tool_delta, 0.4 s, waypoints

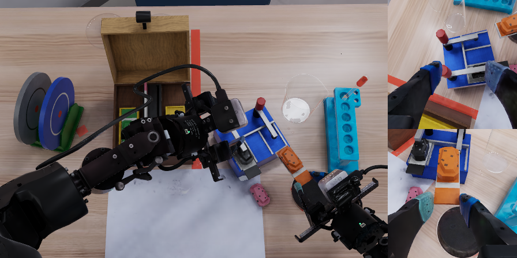R 198 811 219, -47 48 74, 82 -6 57, 28. L 72 752 302, 71 60 38, 32 21 -92, 46. Camera 901, 0 93 36, 100 0 0

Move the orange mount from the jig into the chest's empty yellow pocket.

R556461505537510453472 L459554425494489537501
